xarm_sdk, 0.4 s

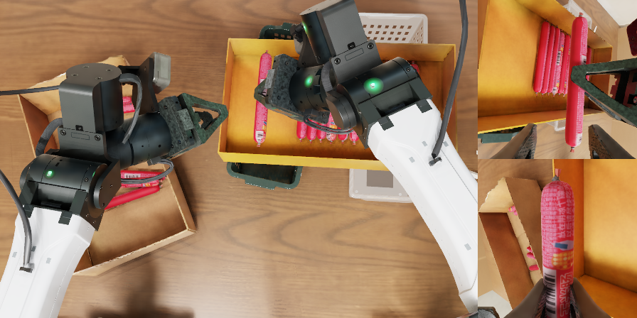R 383 22 229, 22 63 -74, -9 -74 -66, 16. L 339 92 262, 43 -69 -58, 6 -62 78, 36. Camera 144 -3 875, 21 9 -97, 2 -100 -9
right.set_servo_cartesian([382.7, 21.7, 229.1, -138.2, -6.1, -12.1])
right.set_gripper_position(143)
left.set_servo_cartesian([338.9, 91.5, 262.3, 126.9, -13.1, 22.5])
left.set_gripper_position(327)

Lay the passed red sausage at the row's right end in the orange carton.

right.set_servo_cartesian([380.1, -36.4, 244.3, -144.6, -10.8, -11.5])
right.set_gripper_position(90)
left.set_servo_cartesian([342.5, 131.1, 238.8, 130.7, -10.5, 38.5])
left.set_gripper_position(329)
